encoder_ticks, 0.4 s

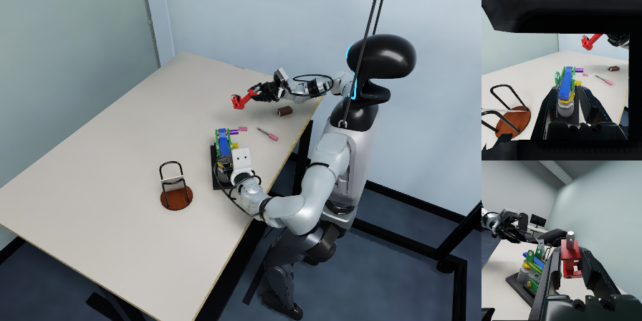R joints -54 -65 71 12 68 -54 30, 321 -59 232, 35 89 30, 82 -44 36, 24. L joints 4 91 -30 -22 -63 -34 -10, 267 156 162, 75 -65 -12, -66 -75 -7, 31. Camera -94 711 843, 35 -59 -73, -86 -52 1
1439,1307,2851,2182,2816,1435,2386,24,2097,3086,1711,1796,1329,1656,1939,31

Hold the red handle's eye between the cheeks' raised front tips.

1436,1304,2840,2179,2829,1432,2388,0,1985,2967,1685,1668,1541,1809,2179,30
